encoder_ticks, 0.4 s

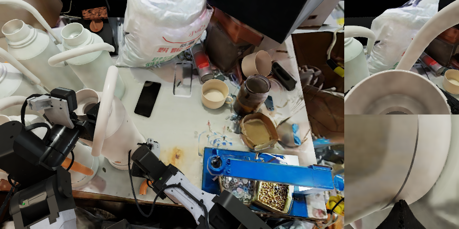R joints 56 109 56 5 -9 61, 241 207 29, 25 63 -73, 6 -77 -64, 0. L joints 33 57 64 -22 41 9, 318 261 373, 97 -17 -20, -17 -99 2, 70. Camera 102 12 781, 43 11 -90, 12 -99 -6
2682,3286,2687,2104,1942,2738,0,2421,2693,2771,1800,2517,2152,70

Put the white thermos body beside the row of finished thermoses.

2685,3287,2690,2101,1948,2742,0,2429,2690,2767,1798,2515,2152,29
